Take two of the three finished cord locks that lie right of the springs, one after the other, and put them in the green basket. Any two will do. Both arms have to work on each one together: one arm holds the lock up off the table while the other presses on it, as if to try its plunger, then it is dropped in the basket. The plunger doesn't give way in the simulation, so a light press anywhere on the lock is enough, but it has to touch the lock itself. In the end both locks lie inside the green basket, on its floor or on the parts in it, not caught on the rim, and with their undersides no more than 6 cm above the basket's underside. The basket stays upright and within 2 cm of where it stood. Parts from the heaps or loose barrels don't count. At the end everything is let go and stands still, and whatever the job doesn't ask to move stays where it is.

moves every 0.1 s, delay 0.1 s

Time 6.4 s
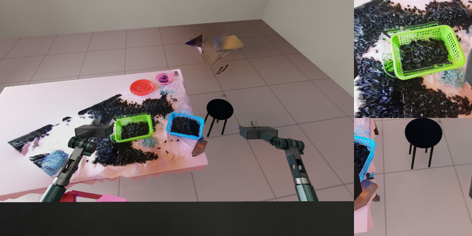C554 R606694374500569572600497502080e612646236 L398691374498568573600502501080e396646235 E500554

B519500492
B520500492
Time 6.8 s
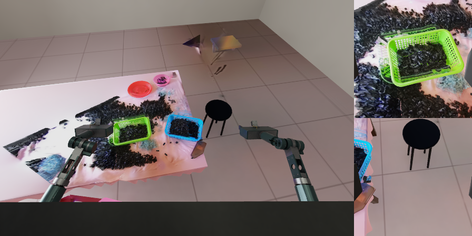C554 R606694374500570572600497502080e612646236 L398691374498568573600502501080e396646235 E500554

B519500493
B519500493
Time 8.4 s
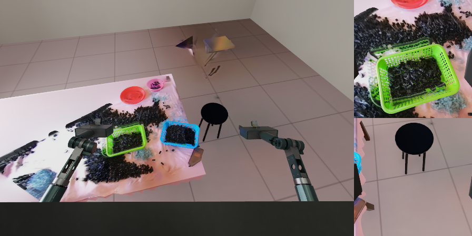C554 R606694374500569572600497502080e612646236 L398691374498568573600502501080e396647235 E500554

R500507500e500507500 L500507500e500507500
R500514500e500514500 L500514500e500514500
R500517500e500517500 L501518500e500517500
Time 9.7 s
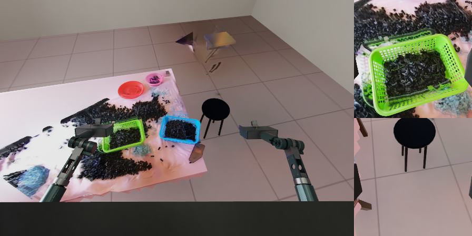C554 R606694374500569572600497502080e612646236 L398691375498568574600502501080e396646235 E500554

R500518500e500517500 L500517500e500517500
R500517500e500517500 L500517500e500517500
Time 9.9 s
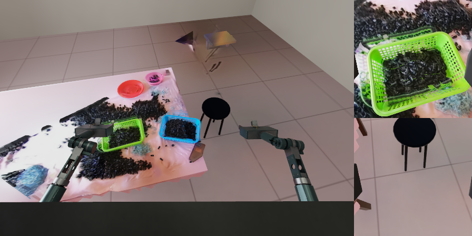C554 R606694374500569572600497502080e612646236 L398691375498568574600502501080e396646235 E500554

R500517500e500518500 L500518500e500518500
R501517500e500518500 L501518500e500518500
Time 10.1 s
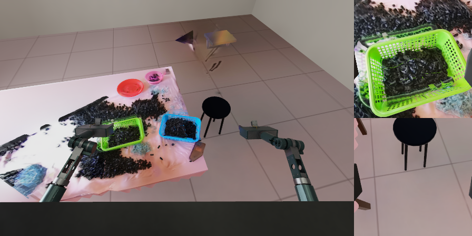C554 R606694374500569572600497502080e612646236 L398691375498568574600502501080e396646235 E500554

R501518500e500517500 L501517501e500517501
R500518500e500517500 L500517501e500517501
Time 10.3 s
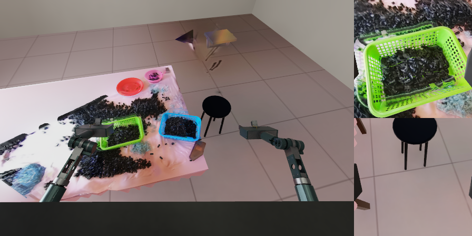C554 R606694374500569572600497502080e612646236 L398691375498568574600502501080e396646235 E500554

R500517500e500517500 L500517500e500517500
R500517500e500517499 L500517500e500517500
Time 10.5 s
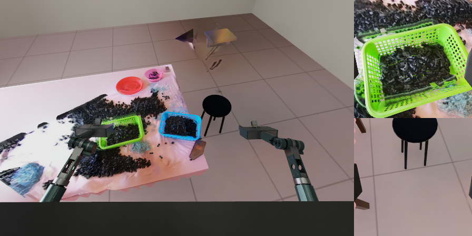C554 R606694374500569572600498502080e612646236 L398691375498568574600502501080e396646235 E500554

R500517499e500518499 L500517500e500518500
R500517499e500518499 L500518500e500518500
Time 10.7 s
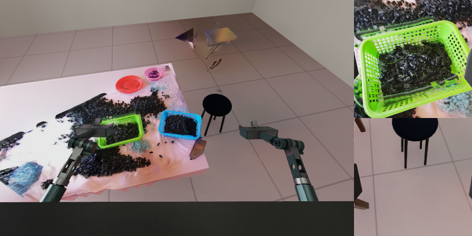C554 R606694374500569572600498502080e612646236 L398691375498568574600502501080e396646235 E500554

R500518500e500517500 L500518500e500517500
R500517500e500517500 L500517500e500517500
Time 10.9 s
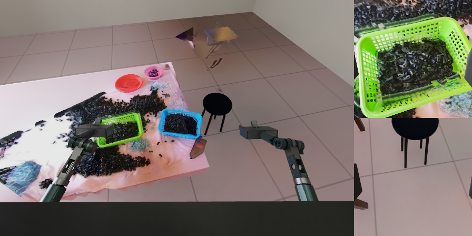C554 R606694374500569572600497502080e612646236 L398691375498568574600502501080e396647235 E500554

R500517500e500518500 L500517500e500517500
R501517500e500518500 L500517500e500518500
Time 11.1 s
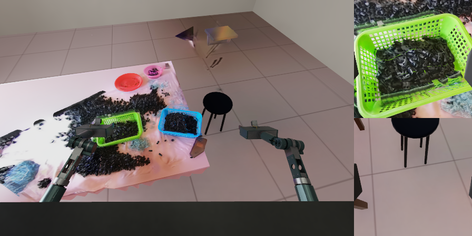C554 R606694374500569572600497502080e612646236 L398691375498568574600502501080e396646235 E500554

R501517500e500517500 L501517500e500517500
R500518500e500517500 L501518501e500517501
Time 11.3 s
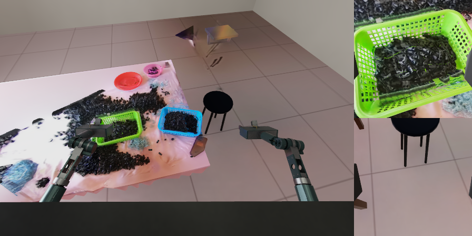C554 R606694374500569572600497502080e612646236 L398691375498568574600502501080e396646235 E500554

R500517500e500517500 L500518501e500517501
R500517500e500518500 L500517500e500518500
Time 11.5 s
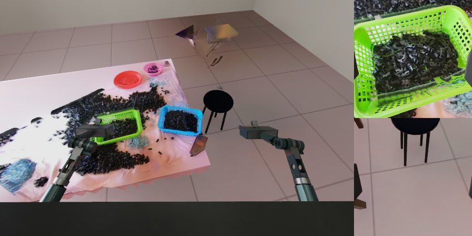C554 R606694374500569572600497502080e612646236 L398691375498568574600502501080e396646235 E500554

R500517500e500518500 L500517500e500518500
R500518500e500517500 L500517500e500517500
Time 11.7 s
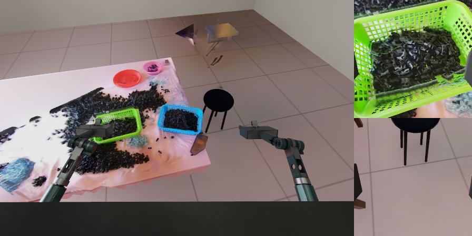C554 R606694374500569572600497502080e612646236 L398691375498568574600502501080e396646235 E500554

R500512500e500511500 L500511500e500511500
R500505500e500505500 L500505500e500505500
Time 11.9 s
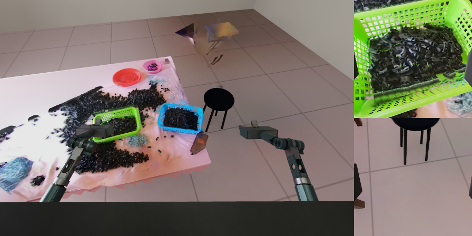C554 R606694374500569572600498502080e612646236 L398691375498568574600502501080e396646235 E500554

R500502500e500504500 L500503500e500504500
R500502500e500505500 L501503500e500505500
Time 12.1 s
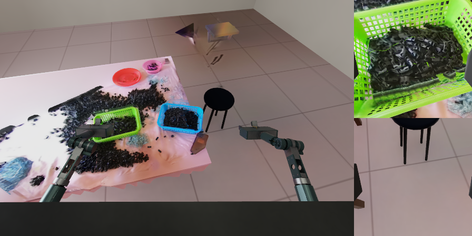C554 R606695374500569572600498502080e612646236 L399691375498568574600502501080e396647235 E500554

R500503500e500506500 L501503500e500506501
R501503500e500504500 L500503501e500504500
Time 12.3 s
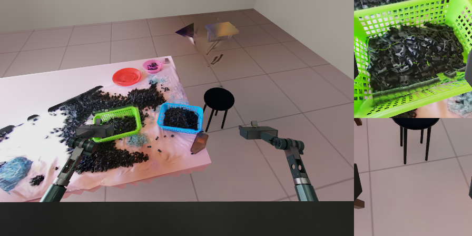C554 R606694374500569572600497502080e612646236 L399691375498568574600502501080e396646235 E500554

R500503500e500503500 L500502500e500503500
R500503500e500504500 L500502500e500504500
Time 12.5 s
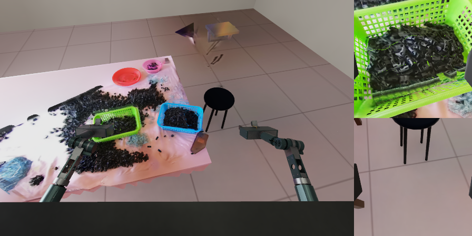C554 R606695374500569572600497502080e612646236 L399691375498568574600502501080e396646235 E500554

R500502500e501505500 L500503500e500505500
R500503499e501506500 L500503500e500506501
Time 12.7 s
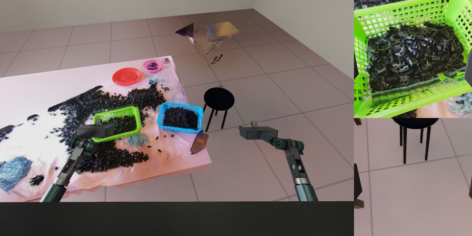C554 R606695374500569572600497502080e612646236 L399691375498568574600502501080e396646235 E500554

R500503500e500504499 L500503500e500504500
R500503500e500503500 L500503500e500503500
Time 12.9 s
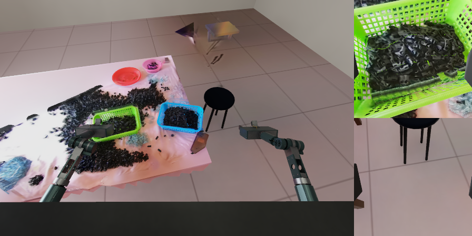C554 R606694374500569572600498502080e612646236 L399691375498568574600502501080e396646235 E500554

R501503500e500504500 L501503500e500504501
R501503500e500505500 L500503500e500505501
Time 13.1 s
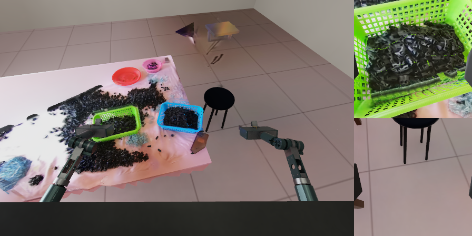C554 R606695374500569572600497502080e612646236 L399691375498568574600502501080e396647235 E500554

R500502500e500506500 L500503500e499506501
R500503500e500505500 L500503501e500505501
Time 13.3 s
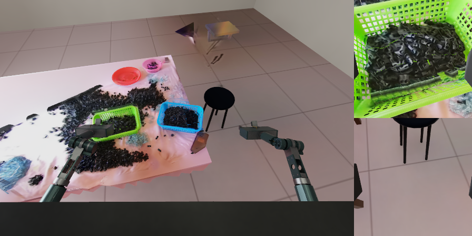C554 R606695374500569572600497502080e612646236 L399691375498568574600502501080e396646235 E500554

R500503500e500504500 L500502500e500504501
R500503500e501505500 L500502500e500505500
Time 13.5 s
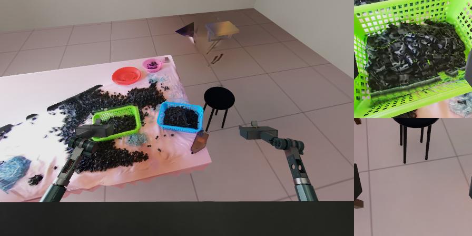C554 R606695374500569572600497502080e612646236 L399691375498568574600502501080e396647235 E500554

R500502499e501506500 L500503500e500506501
Re500503499 L501502501e500503500
